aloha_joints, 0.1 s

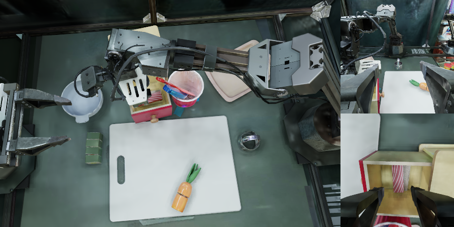R joints -15 42 -44 -1 94 -23, 132 43 114, -1 -6 -100, 99 17 -2, 39. L joints 2 -54 68 1 -16 -4, 10 170 294, 2 -100 3, -100 -2 7, 63. Camera -123 -13 715, 29 -2 -96, -8 -100 0
[0.027, -0.947, 1.195, 0.024, -0.283, -0.076, 1.00, -0.256, 0.740, -0.777, -0.018, 1.648, -0.403, 0.63]

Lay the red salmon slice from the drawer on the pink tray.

[0.027, -0.947, 1.195, 0.024, -0.284, -0.076, 1.00, -0.252, 0.724, -0.715, -0.032, 1.599, -0.407, 0.62]
